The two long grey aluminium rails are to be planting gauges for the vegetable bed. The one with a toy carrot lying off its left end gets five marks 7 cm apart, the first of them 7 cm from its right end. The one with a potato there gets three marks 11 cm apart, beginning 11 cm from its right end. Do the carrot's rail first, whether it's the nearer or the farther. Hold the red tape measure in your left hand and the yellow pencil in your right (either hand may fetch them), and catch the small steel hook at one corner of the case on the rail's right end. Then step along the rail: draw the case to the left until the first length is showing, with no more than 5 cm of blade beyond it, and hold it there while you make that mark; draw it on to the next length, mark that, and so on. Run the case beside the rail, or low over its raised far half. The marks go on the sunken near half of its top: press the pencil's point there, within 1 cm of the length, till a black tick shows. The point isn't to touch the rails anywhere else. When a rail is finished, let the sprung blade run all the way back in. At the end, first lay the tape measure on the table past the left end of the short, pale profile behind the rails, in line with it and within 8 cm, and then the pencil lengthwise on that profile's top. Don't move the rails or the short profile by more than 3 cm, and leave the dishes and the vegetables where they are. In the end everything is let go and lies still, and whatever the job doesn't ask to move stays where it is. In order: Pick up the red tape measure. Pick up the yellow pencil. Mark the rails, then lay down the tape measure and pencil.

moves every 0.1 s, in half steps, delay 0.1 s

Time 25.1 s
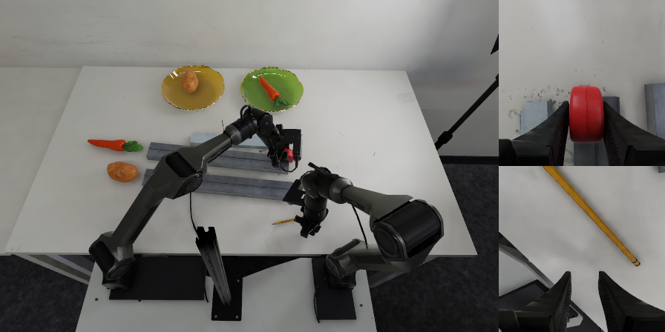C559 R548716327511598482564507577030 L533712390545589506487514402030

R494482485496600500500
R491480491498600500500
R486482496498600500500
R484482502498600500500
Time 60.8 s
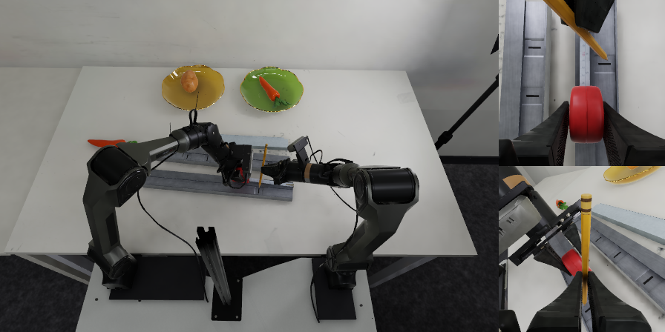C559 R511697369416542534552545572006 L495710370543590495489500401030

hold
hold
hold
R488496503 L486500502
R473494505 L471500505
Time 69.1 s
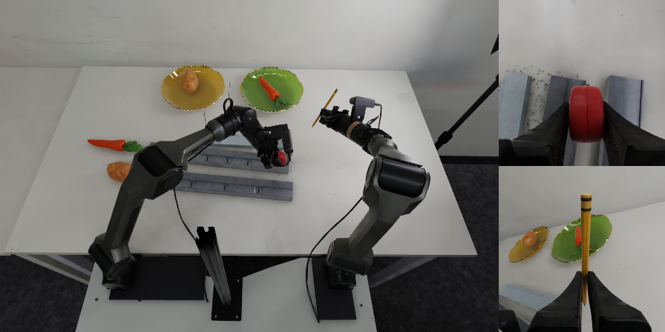C559 R562678420465535587589542519006 L520701386553585499510493401030

R557442630495580544495 L382462597471454474490
R533476609483578556495 L374476582469454474490
R514504590474574565495 L369482573469452474490
R477542562464566570495 L364492562467452472490
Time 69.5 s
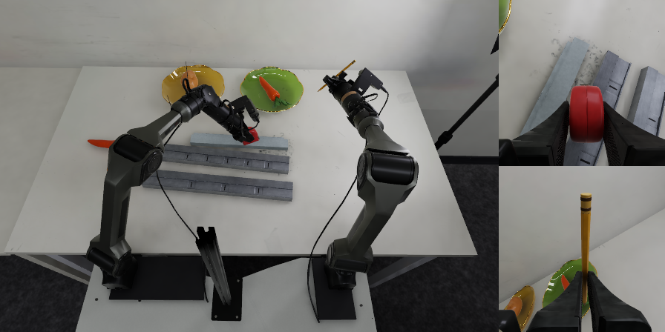C559 R568668440496534594575564480006 L496699405561579504537476410030

R451568541455560573495 L361496554467450472490
R418596514447550572495 L356506541466450468490
R394612496439542571495 L355512533464448467490
R373622471436534565495 L356520523464446464490
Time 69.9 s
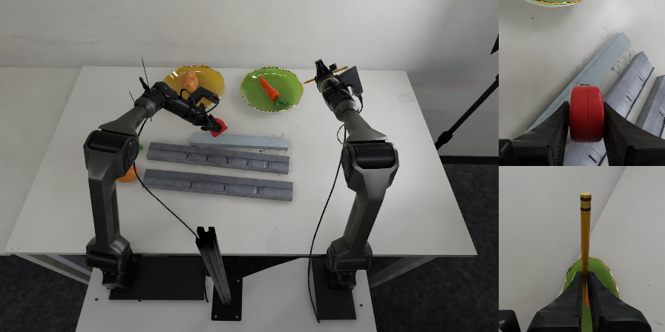C559 R557678444506557582535576445006 L468703414569572510558454432030

R359622453432526560495 L357528515464444462490
R353614434433520555495 L382540506468452464490
R350606424432514548495 L407548501473460469490
R352596410433510542495 L452546496482476478490
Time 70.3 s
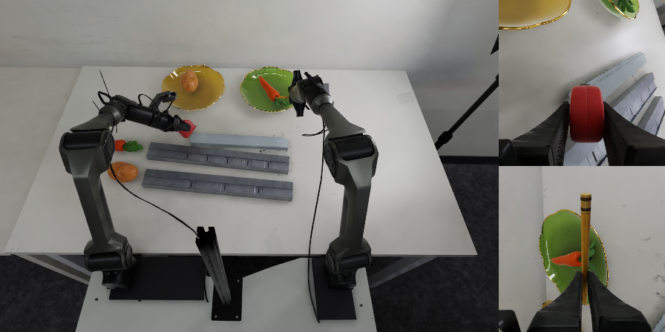C559 R533694436493582557505557418006 L443711417574564521566435462030

R351588400431506538495 L489542495490488483490
R360576391432502534495 L511528495497496488490
R368568386434500530495 L516518498499498492490
R399554403445498522495 L516508498501498494490
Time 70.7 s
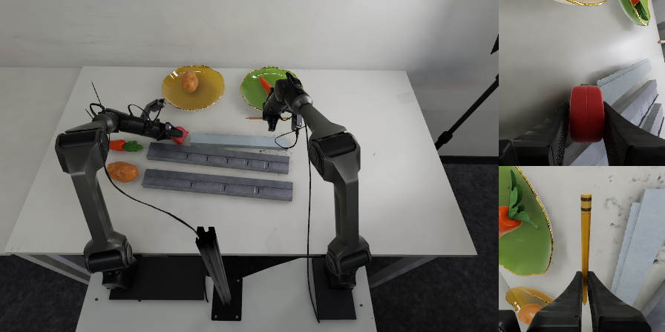C559 R510705420477594526495526403006 L440717417577560522564431467030

R423542422458498515495 L517508496
R457528453473500509495 L515508496
R481518476485502504495 L515508496
R493516489492502503495 L515510496
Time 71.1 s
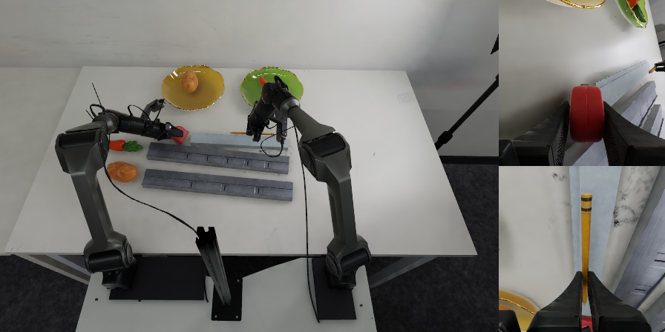C559 R501708411470595511495510401006 L440717417577560523564430467030

R497514494494500501495 L515510496
R497514494494500501495 L510508497
R497514494494500501495 L508508497
R499514494 L507508495
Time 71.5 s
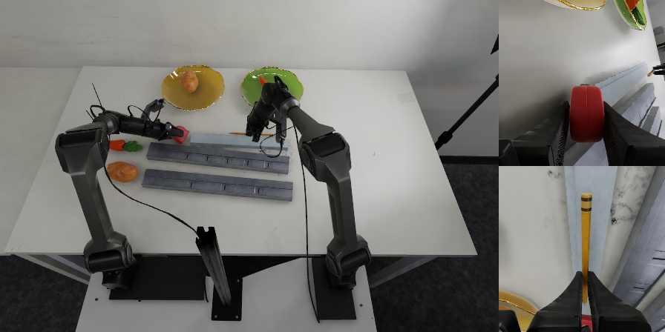C559 R500709411470595510495509401006 L440717417577558524563429468030

R500508498 L507508495
R500504498 L505506495
L504506496
L502506496
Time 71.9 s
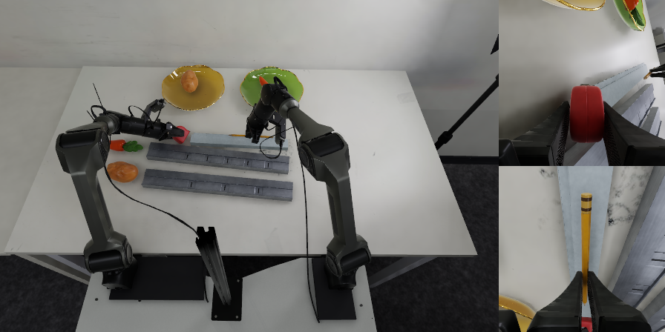C559 R500710410470595509494507400006 L441717417578558524563429468030

L502506496
L500506496
L500506496
L500504496
L500504498
L500504498
L500504498
L500504498
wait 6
L500502498498502500514
L500502498498502500513
L494502501498500500510
L487490509
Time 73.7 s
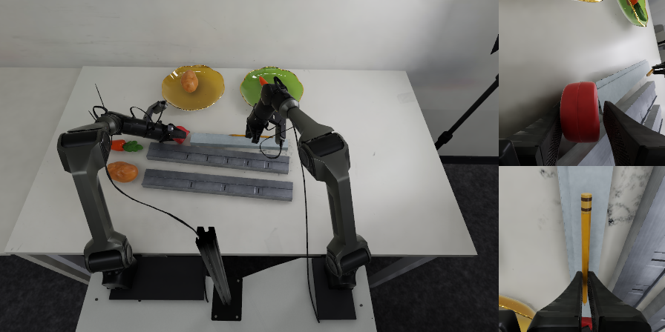C559 R500710410470595509494507400006 L442718416578559522563429468041

L474490515
L459488523
L450478528
L437468535
